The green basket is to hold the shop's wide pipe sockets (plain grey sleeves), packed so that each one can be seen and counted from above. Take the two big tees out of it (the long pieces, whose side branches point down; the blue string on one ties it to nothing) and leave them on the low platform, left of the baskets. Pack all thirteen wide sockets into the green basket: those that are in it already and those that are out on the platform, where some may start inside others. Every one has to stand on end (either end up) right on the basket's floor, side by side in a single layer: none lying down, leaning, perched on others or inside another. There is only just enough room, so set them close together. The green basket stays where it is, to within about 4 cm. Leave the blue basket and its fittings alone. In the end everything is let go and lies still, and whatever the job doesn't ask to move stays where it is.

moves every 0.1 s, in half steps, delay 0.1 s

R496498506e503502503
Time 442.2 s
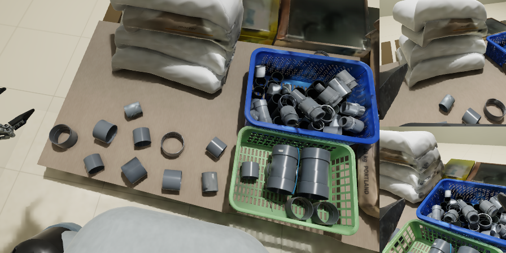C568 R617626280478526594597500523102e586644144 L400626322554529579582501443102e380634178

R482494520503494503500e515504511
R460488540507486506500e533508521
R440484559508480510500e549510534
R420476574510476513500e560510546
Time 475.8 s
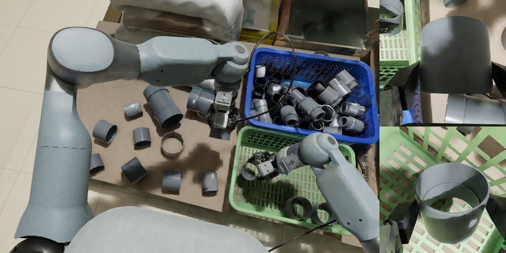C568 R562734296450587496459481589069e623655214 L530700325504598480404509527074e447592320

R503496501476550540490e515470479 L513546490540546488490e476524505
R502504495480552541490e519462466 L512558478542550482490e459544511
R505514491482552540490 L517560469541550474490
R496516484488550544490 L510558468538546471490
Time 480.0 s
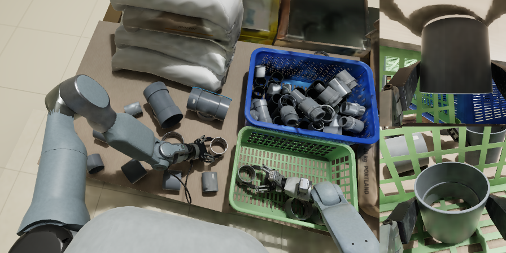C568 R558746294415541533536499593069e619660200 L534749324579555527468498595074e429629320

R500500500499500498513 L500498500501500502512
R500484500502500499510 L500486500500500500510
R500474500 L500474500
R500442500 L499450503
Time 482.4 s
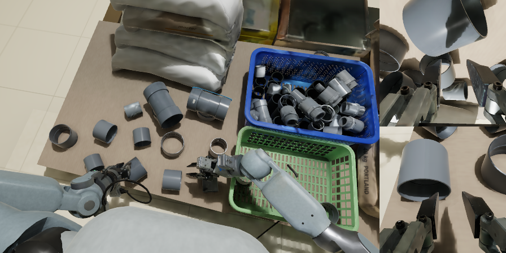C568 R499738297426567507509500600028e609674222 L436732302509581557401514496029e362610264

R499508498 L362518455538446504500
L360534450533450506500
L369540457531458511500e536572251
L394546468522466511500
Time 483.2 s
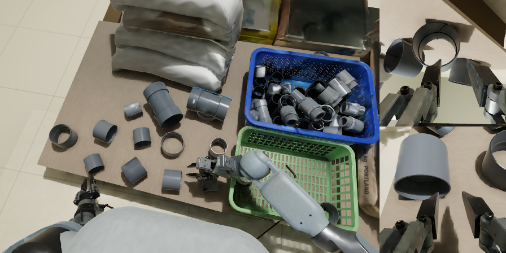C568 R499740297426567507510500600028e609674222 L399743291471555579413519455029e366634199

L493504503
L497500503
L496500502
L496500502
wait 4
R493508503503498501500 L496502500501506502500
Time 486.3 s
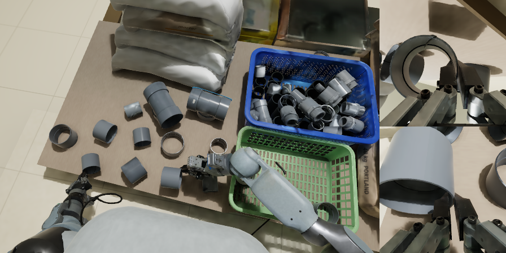C568 R491737297426567505508500600006e606676226 L395742298483567572409517462005e371630189

R559372512e564432502 L595398515452502479496
R578382511e569418495 L589416517457502479496
R609410513504496494494 L580438516459498480496
R620428513504492490494 L575444523464498480496
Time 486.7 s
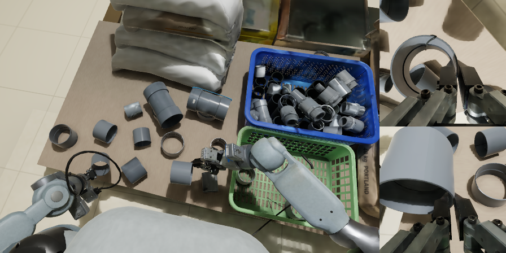C568 R504713298425566505507500600006e617664226 L412728294495592538413515452005e363623202

R635452518503486481494 L577454518463496479496
R640466518503480477494 L576460516460492477496
R645484522505476470494e532424526 L586466514456488473496
R647494521505472465494e526426532 L594468513454484472496e493432672
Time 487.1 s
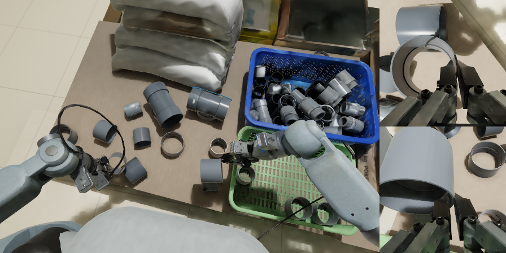C568 R530704299434575496493499600006e625650226 L431719293513599507419514443005e357624229

R643506516505470461494 L608474509454480472496e511416668
R635510518509470459494 L618478507457476470496
R600510511510474466494 L626484500463474474496
R570506508508478473494e511452515 L625488498470474480496e547450619
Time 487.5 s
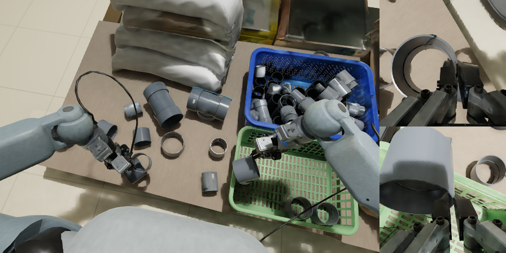C568 R557705302459590489471499596006e629639231 L456712293537590478432510428005e360611261

R585512506512474467494e514442507 L630488496479474487496e553456612
R614518509519468457494 L624490496486474493496
R629522507526464453494 L634484488492478497496
R630524505529460451494 L636482485494480502496
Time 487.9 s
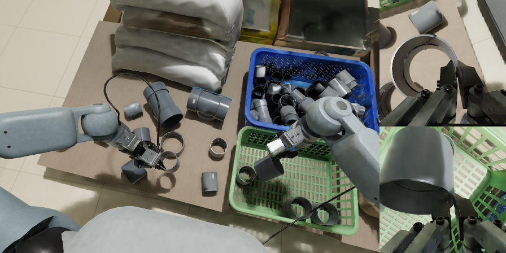C568 R578708304487599494451498587006e631630230 L484709293551582475449505414005e371605283

R630526505534462451494e516454428 L639480481498484505496
R627532499535464453494e513452412 L640480483500486504496
R628538495536464457494 L642478482499492503496
R623546494537466463494 L642480487500496500496
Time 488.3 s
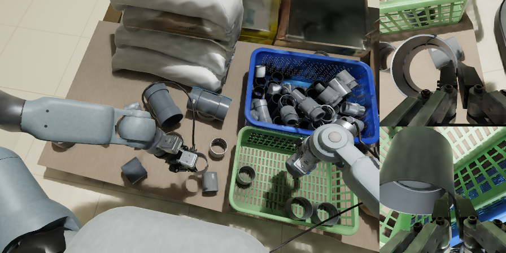C568 R606713309521595523429498570006e633622217 L512706290551583479462500408005e390604304

R614558487533472469494 L643484495
R607566486529478475494 L643488495
R582570483519484483494 L646496496e655492550
R566570481512490488494 L646502498e661484537
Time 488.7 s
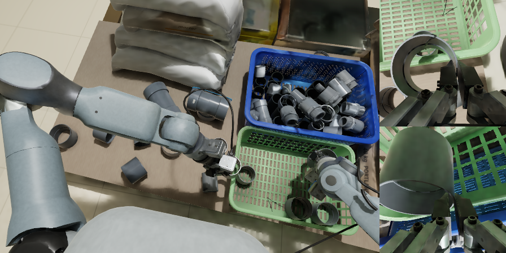C568 R628723310532579552416499554007e633616202 L540703286551583479463499407005e417608318

R535552490508494492494 L640518505
R517540489 L640530505
R501520497 L622556501
R501508497 L605574502e615542489
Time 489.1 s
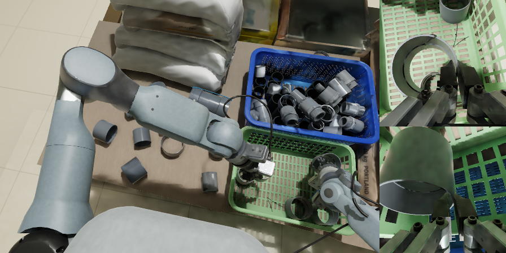C568 R635732309534575557414500551007e633617203 L568708284551583479462500408005e446610323

L566582507e582536488
L534580510
L512560512
L507540506
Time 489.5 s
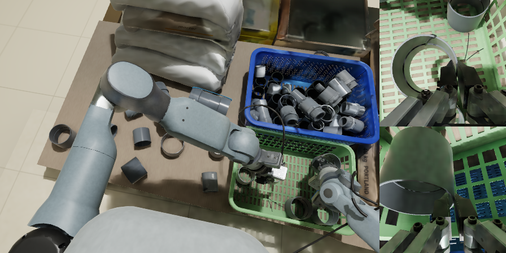C568 R635732309534575557414500551007e633617203 L580724284551583479463500407005e461619321

L504516505
L502506504
hold
L502500504
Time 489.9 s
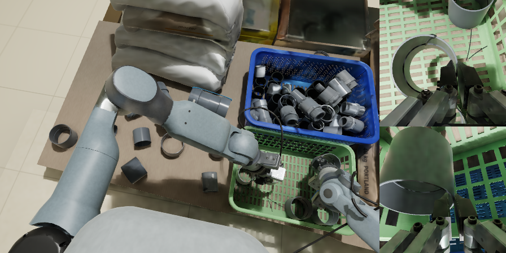C568 R635732309534575557414500551007e633617203 L580726284552583480463500407005e463621320

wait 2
R503504501496500502494 L503512503
R505508502493500503494 L503526503
R507512506493500505494 L501552502
R505516511 L499568503
R505522507498500501494 L500564500
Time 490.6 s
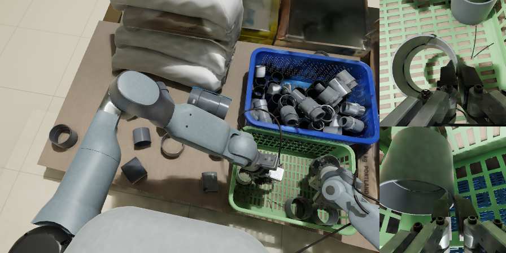C568 R636735308532578553414500551007e633618204 L581735285552583480462501407005e463627319

R501526502 L500550500
R500522500 L502530499
R500518500 L504518498
R498508501 L504506498
